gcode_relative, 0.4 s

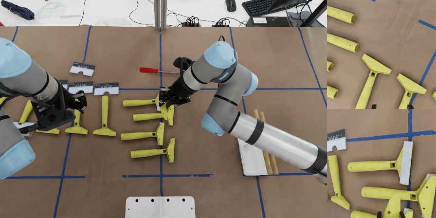R 466 -15 126, -10 49 -86, -3 -87 -49, 27. L 403 294 202, 0 0 -100, -41 91 0, 44. Camera 188 6 779, 36 -2 -93, -2 -100 2

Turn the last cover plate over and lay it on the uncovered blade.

T1 G91 G1 X1.4 Y2.4 Z-24.7 A-11.5 B-4.6 C-4.2 S0.0
T2 G91 G1 X-0.8 Y-0.8 Z-0.3 A0.0 B0.0 C0.0 S44.0
